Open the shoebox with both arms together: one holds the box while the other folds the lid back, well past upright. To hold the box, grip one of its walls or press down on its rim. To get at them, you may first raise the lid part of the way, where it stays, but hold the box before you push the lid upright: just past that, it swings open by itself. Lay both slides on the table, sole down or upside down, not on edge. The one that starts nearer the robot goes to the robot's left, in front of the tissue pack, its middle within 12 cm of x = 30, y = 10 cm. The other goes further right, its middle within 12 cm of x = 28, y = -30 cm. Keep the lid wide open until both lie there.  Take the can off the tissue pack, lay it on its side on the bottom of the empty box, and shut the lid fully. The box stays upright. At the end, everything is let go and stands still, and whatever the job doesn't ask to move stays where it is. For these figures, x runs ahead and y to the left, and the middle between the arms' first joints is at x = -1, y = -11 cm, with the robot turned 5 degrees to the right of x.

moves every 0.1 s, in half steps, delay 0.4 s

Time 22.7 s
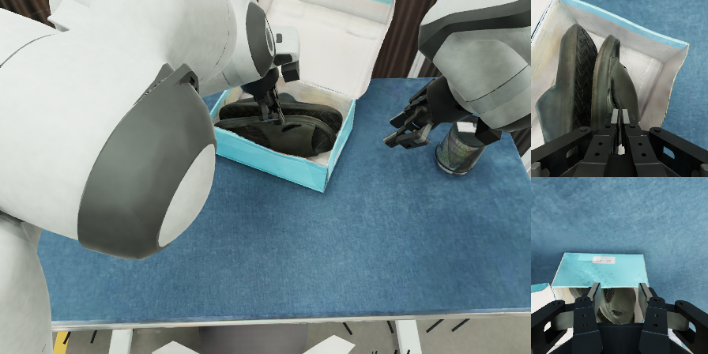C558 R559664372457588517462499408040e565544264 L506677390530596499500499400008e468558291

L465496512496502502505
L482496505498504502513
L484498507498504504513
L473500511496502504513
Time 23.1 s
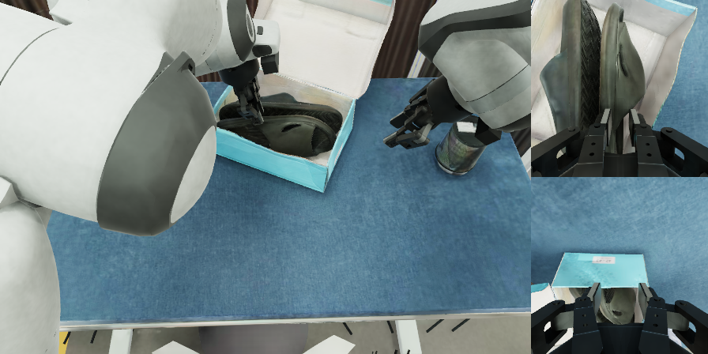C558 R559664372457588517462499408040e565544264 L495678394525597494497494400022e467559294

L478498509496502502507
L486496505
L488496503
L486496505498502502500
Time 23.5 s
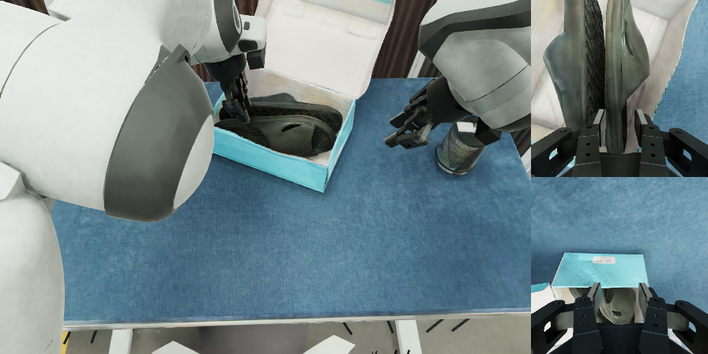C558 R559664372457588517462499408040e565544264 L490679396523597492496492400034e466561297

L486496505
L488496507
L492496502498500502500
L496496500
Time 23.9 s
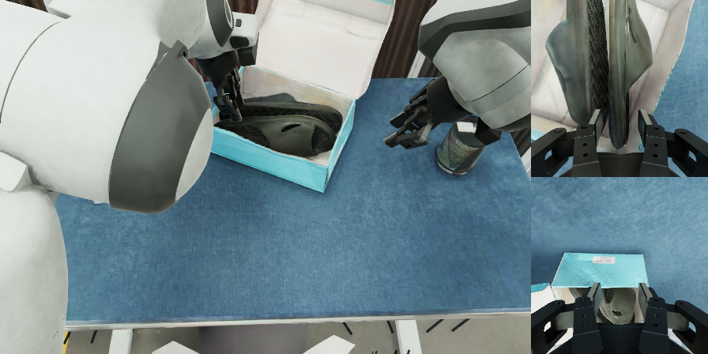C558 R559664372457588517462499408040e565544264 L486679397523597490495491401038e466561298

L500496500
L502496500
hold
L500496500
